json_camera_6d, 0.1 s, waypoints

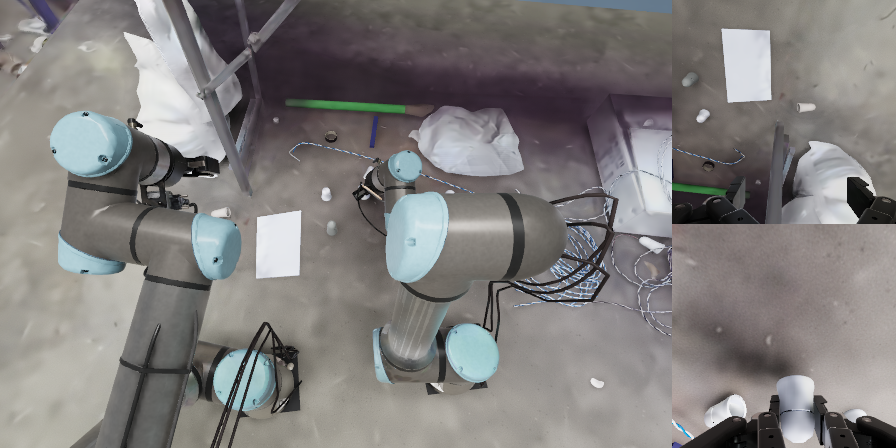R 86 -107 1128, -26 9 96, -79 56 -27, 31. L -298 -103 720, -4 -3 100, -100 9 -4, 88. Camera 1007, -2 -47 -88
{"right": {"position": [0.086, -0.107, 1.128], "rotation": [0.560, 0.825, 0.074, -0.786, 0.557, -0.268], "gripper": 0.031}, "left": {"position": [-0.298, -0.103, 0.720], "rotation": [0.092, 0.995, 0.034, -0.995, 0.093, -0.036], "gripper": 0.088}}

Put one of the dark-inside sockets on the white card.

{"right": {"position": [0.070, -0.119, 1.106], "rotation": [0.635, 0.721, -0.276, -0.771, 0.575, -0.274], "gripper": 0.000}, "left": {"position": [-0.298, -0.103, 0.720], "rotation": [0.092, 0.995, 0.034, -0.995, 0.093, -0.036], "gripper": 0.088}}
